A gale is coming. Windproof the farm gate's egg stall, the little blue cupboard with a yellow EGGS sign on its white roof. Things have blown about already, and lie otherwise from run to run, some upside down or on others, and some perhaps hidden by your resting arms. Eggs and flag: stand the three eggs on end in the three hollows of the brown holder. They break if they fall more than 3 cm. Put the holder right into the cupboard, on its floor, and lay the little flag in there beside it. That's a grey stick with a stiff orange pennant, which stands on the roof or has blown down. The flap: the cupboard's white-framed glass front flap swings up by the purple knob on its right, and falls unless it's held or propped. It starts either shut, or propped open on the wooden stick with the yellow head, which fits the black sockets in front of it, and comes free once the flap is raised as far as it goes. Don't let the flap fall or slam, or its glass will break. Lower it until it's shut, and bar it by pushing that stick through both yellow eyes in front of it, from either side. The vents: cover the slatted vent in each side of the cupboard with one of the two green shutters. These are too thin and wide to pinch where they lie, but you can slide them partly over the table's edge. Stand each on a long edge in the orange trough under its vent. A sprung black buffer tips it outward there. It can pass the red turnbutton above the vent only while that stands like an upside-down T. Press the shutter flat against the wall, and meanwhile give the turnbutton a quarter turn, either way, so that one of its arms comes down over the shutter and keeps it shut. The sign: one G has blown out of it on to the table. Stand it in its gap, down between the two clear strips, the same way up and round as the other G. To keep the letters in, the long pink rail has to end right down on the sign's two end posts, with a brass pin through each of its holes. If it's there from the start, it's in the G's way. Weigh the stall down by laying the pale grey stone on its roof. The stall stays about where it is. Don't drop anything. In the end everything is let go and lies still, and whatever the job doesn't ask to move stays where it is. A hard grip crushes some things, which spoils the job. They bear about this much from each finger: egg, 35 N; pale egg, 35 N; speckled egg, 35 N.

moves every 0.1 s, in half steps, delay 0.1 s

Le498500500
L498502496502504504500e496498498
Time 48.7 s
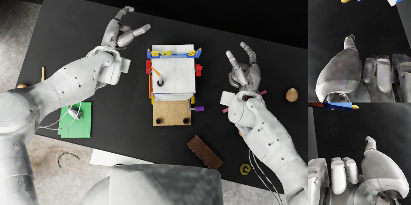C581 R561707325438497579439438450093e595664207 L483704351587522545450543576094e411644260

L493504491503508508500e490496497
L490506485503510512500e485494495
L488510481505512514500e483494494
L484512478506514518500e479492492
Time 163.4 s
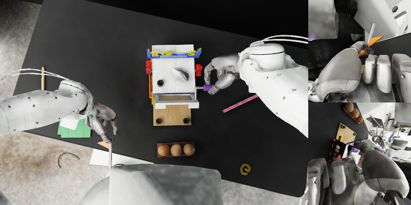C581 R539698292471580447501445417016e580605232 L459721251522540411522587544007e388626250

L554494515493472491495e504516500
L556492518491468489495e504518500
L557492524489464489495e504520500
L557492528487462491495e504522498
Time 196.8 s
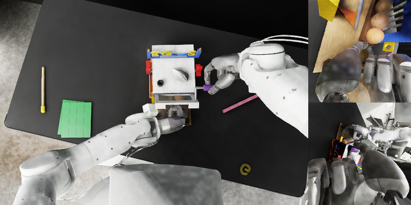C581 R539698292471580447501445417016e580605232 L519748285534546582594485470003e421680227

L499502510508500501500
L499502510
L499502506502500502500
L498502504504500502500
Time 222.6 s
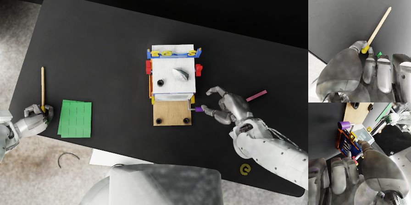C581 R543727286432569525462497407039e602636215 L384751284496560580600498507012e379654202

L500500502500500500515
L500498502500500500515
L502498496500500500507
L501498494
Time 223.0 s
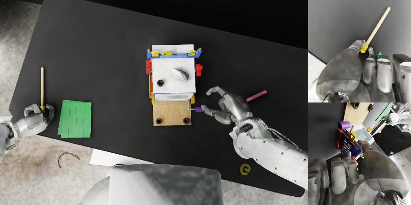C581 R543727286432569525462497407039e602636215 L384751284496560580600498507022e379654202

L499498490
L499500488
L501500494500500500495
L502500500500500500495
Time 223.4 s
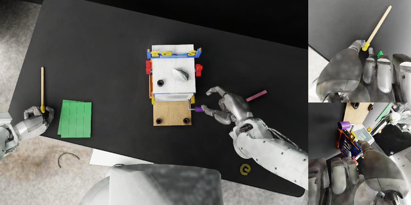C581 R543727286432569525462497407039e602636215 L384751282495560580600498507022e378653201

L500502500500500500493
L500502500500500500495
L500502500500500500485
L500500500500500500486
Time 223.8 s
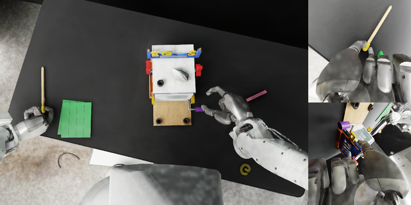C581 R543727286432569525462497407039e602636215 L384751282495560580600498507013e378653201

L502500500500500500491
L500500500500500500491
L500500502500500500491
L500480500
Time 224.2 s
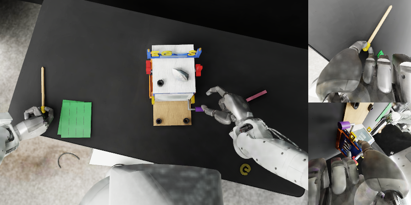C581 R543727286432569525462497407039e602636215 L384751282495560580600498507011e378652201

L500460500
L498450498
L498446498
L498472496
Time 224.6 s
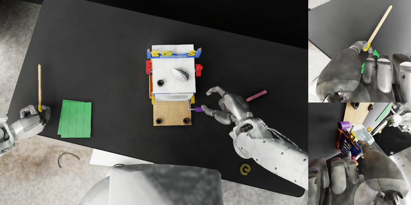C581 R543727286432569525462497407039e602636215 L384742283496560580600498507011e374646199

L500496498
hold
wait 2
L506502501500502502491e500500502
L525506506502512504491e501504510
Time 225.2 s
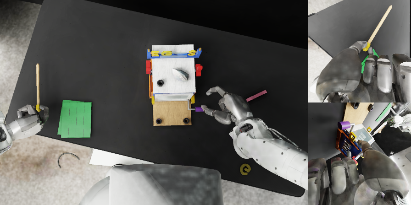C581 R543727286432569525462497407039e602636215 L384740282495560580600498507011e373643199

L549510511503524508491e502506520
L570512517505532514491e503508530
L584512520510542517491e504508536
L595508522514550521491e506508544
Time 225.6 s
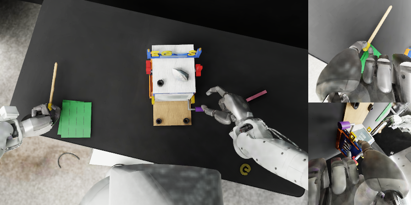C581 R543727286432569525462497407039e602636215 L397743284507558581599507486011e374644204

L599502524518554522491e507504550
L597498522523558524491e507500552
L592492519527562525491e507494554
L586486515529564525491e507488554
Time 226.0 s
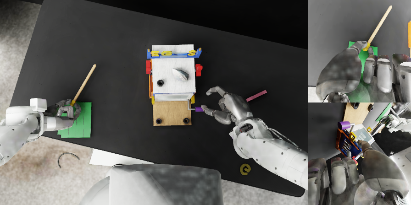C581 R543727286432569525462497407039e602636215 L418744287533550580581528449011e375645214

L574482515531564525491e507484552
L562480512532562523491e507482546
L551480507530558521491e506478542
L540480502528554519491e506476536
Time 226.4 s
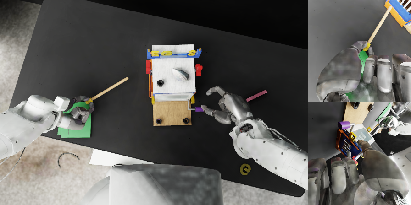C581 R543727286432569525462497407039e602636215 L432742288558543569546552429011e377642224

L530480501528548517491e503476530
L522482498524540514491e502478524
L514486499519532512491e502482518
L508490499513524509491e501486512
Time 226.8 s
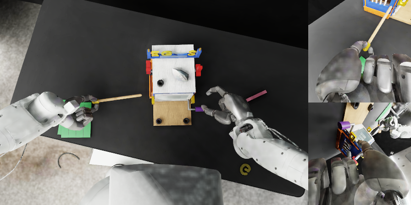C581 R543727286432569525462497407039e602636215 L440738287577540550508572431011e377637230

L506492501506514503491e501492508
L502496502e500498502
hold
hold
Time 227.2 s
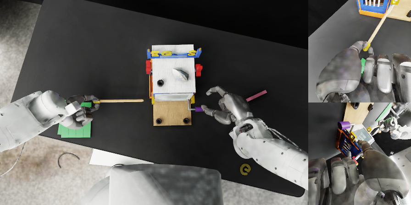C581 R543727286432569525462497407039e602636215 L441737287580540545500575434011e378636232

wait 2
L502500500
L506502499
L506502499
L506500499
L506500501
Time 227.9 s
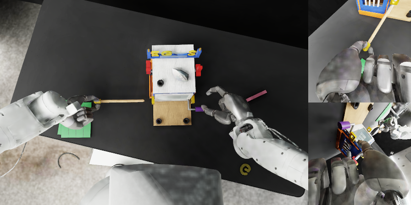C581 R543727286432569525462497407039e602636215 L441737287580540545500575434011e378636232

L508502501
L508502501500500498491
L506500499
hold
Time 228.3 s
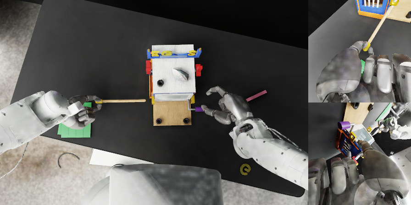C581 R543727286432569525462497407039e602636215 L443738287580539545500575434011e378637233

L504500500e503494510
L506502501e505494512
L507498505502500498491
L506500501
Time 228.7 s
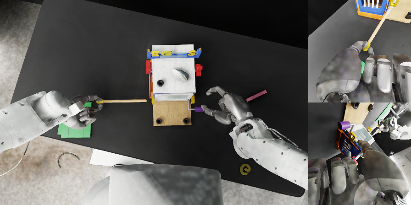C581 R543727286432569525462497407039e602636215 L444738287580539545501575434011e379636234

L506502499
L508502499
L508502499500500498491
L506500499
